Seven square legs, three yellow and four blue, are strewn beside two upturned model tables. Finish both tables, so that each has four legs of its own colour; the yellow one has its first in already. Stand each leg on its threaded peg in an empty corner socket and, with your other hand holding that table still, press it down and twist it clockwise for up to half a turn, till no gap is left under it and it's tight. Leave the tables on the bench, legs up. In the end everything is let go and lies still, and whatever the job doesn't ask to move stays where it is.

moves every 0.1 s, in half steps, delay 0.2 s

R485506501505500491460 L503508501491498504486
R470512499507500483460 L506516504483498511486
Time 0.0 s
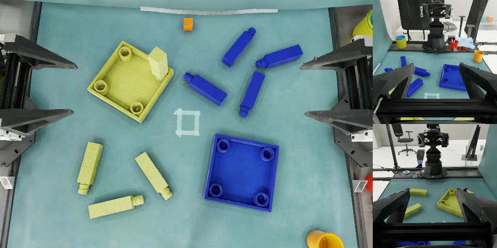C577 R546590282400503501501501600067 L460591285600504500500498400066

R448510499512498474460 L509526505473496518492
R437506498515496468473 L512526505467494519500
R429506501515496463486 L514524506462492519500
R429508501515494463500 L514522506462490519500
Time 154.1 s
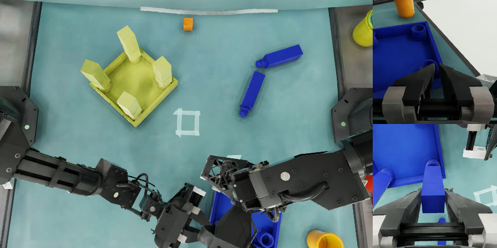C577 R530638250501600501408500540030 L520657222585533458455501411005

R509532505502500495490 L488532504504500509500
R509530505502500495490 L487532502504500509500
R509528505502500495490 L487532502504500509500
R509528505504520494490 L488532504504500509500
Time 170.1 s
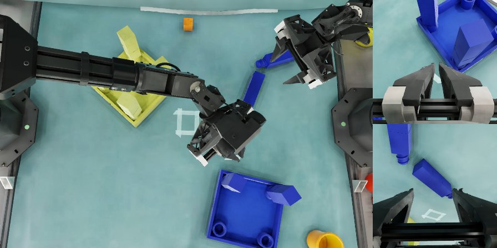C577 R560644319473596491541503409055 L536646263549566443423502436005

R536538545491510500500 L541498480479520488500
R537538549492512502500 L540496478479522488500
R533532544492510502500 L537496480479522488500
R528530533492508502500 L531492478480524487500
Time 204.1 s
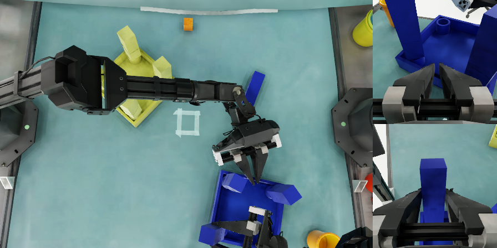C577 R516644223413544524526499596031 L545657250528535411404503471005

R534512488499496489500 L493524504504500504500
R530512489500496491500 L494524501503500505500
R526512489501496493500 L494524501504500504500
R523512489501494493500 L493524504504500504500
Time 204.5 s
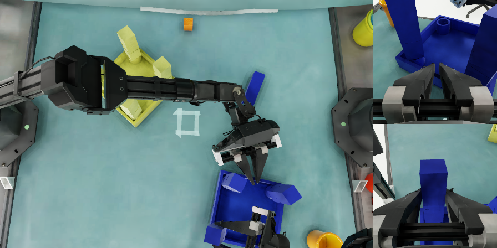C577 R518644223415547524527500596031 L545657250528535411404503471005

R522512489502494495500 L492524502503500505500
R522512489504494494500 L494524501504500504500
R519512488504494494500 L493524504503500505500
R519512488502496495500 L492524502503502505500
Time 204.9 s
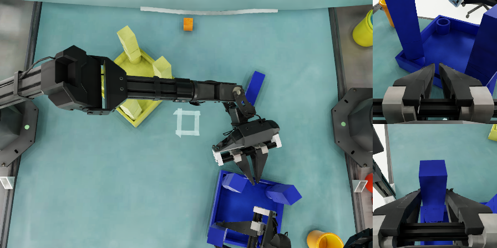C577 R518644223415547524527500596030 L545657250528535411404503471005

R520514490502496495500 L494524501504500504500
R520512490502496495500 L492528502504500504500
R521514492502496495500 L493526504503500505500
R520512490502496495500 L493526504503500505500
R520512490502496495500 L493524504504500504500
R521514492504496494500 L493526504503500505500
R519512493502496495500 L494526501503500505500
R520514490502496495500 L492524502503500505500
R520512490502496495500 L493524504503500505500
R519512493502496495500 L493526504504500504500
R519514493502496495500 L492524502503500505500
R520512490502496495500 L493524504503500505500
R520512490503496496500 L494524501503500505500
R520514490502496495500 L495524503504500504500
R519514493504496494500 L492526502503500505500
R518514491502496495500 L492526502503500505500
R518514491502496495500 L493526504504500504500
R518512491502496495500 L494524501503500505500
R519512493502496495500 L493524504503500505500
R518512491502496495500 L492524502503500505500
R518512491502496495500 L493526504503500505500
R518512491502496495500 L494526501503500505500
R518514491502496495500 L492524502504500504500
R521514492504496498508 L492524502503500505500
R521510492505494502500 L494524501503500505500
R521510492506494504500 L493524504504500504500
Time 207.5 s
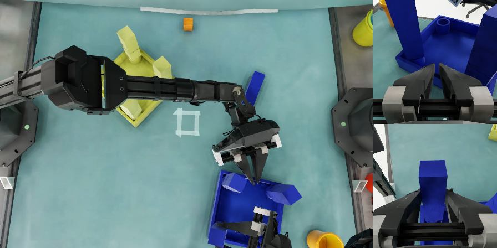C577 R519644222415547524526500596031 L545657250528535411404503471005

R519508493505494506500 L492526502503502505500
R519508493505496506500 L494524501504500504500
R517506494505496506500 L492526502503500505500
R513508496505496502500 L492526502504500507500
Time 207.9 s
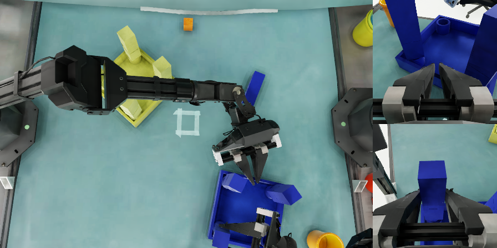C577 R520644222412542523525499597031 L545657250528535411404503471005

R512508496 L492524502503500505500
R512506496 L492526502503500505500
R512506496 L494524501504500504500
R509508500 L492524502504500504500
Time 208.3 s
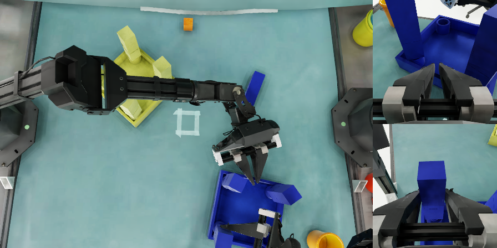C577 R521644221412541523524499597031 L545657250528535411404503471005

R506506499 L493524504503500505500
R506504499 L493524504504500504500
R504504498 L493524504504500504500
R504504500 L494526501504500504500
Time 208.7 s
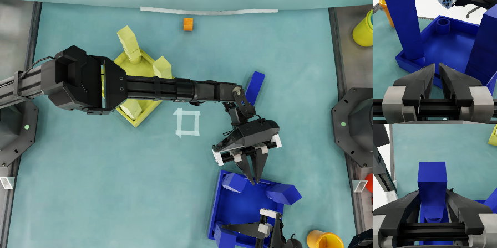C577 R522645222412541523524498597031 L545657250528534411404503471005

R504504498 L494524501504500504500
L493524504504500504500
L493524504504500504500
L494524501504500504500
L493524504503500505500
L493524504503500505500
L494522501504500504500
L492524502504500504500
L493524504503500505500
R499500498503500501490 L492526502503502505500
R498502496 L493526504505500506500
R498506496 L492526502504500504500
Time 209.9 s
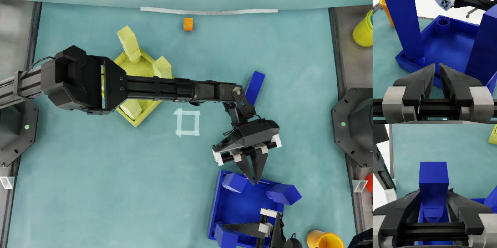C577 R522645222412541523523497597030 L545657250528534411404503471005

R498510496 L493526504504500504500
R499508498 L493524504504500504500
R497506499 L492526502504502507500
R499504498499500494522 L492524502503500505500
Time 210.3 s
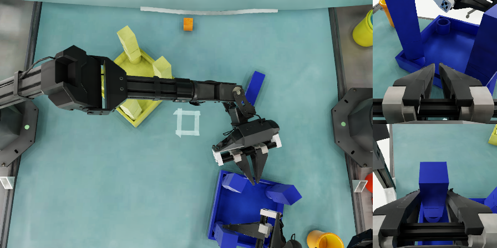C577 R522646221411541523523496597030 L545657250528534411404503471005

R499504498499500489522 L493526504504500504500
R496492497494500478515 L492524502504500504500
R491480504489502470500 L494524501504500504500
R484464503482506464500 L493524504504500504500
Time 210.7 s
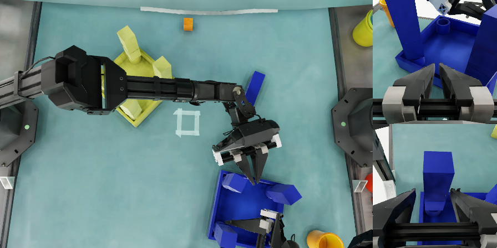C577 R525650220417552521520492598051 L545657250528534411404503471005

R478458509481508465500 L492524502504500504500
R478458509481510465500 L493524504503500505500
R480460505481510465500 L493524504504500504500
R480458505481510465500 L492524502504500504500
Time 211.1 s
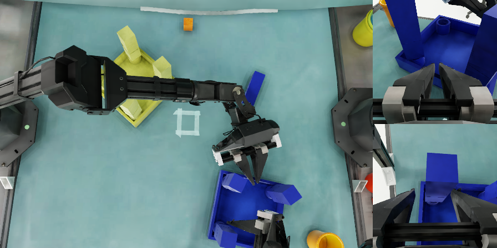C577 R525649220434573519519491598051 L545657250528534411404503471005

R480458505480508463500 L493524504504500504500
R481456507481508465500 L494526501504500504500
R481456507481510465500 L493524504504500504500
R480456505481510465500 L492524502504502504500
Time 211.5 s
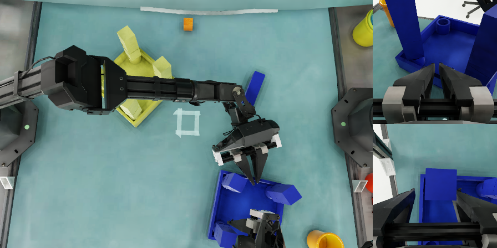C577 R526647220456589515518493598051 L545657250528534411404503471005

R480456505482510464500 L492526502504502504500
R481464507484510463500 L493526504504500504500
R482468509485508461500 L493526504505500506500
R481468507485508461500 L493528504504500507500
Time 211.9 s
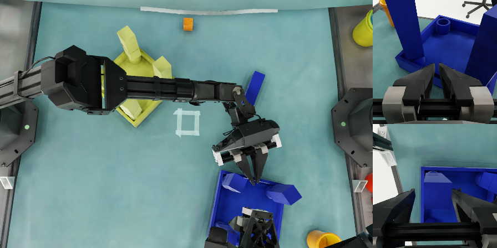C577 R526643220477597509518495598051 L545657250528534411404503471005

R481468507486506462500 L493526504504502504500
R480472510489506478500 L493526504504500504500
R482476509492506493500 L493526504504500504500
R481478507495506503500 L492526502504500504500
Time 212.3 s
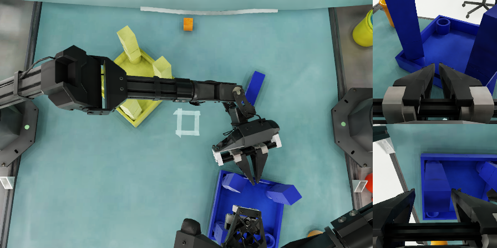C577 R526641220501600504519496598051 L545657250528535411404503471005

R479480508496504504500 L492524502504500504500
R478480509496504504500 L492524502504500504500
R478480509496504506500 L494524501504500504500
R483484511 L494524501503500505500
